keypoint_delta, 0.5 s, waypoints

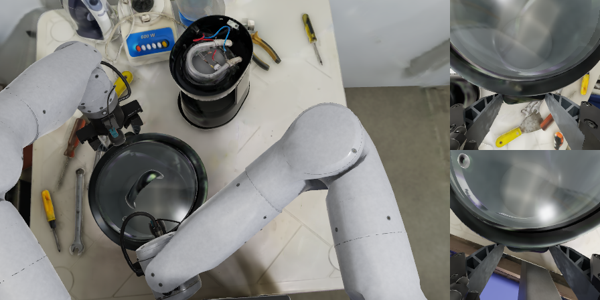R -113 989 80, -9 98 19, 91 0 41, 68. L -232 993 320, 12 97 -19, -85 0 -52, 65. Camera 1150, 0 96 29, 100 0 0

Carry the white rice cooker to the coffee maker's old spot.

R500464500537500517464499484 L500464500535500520465500478
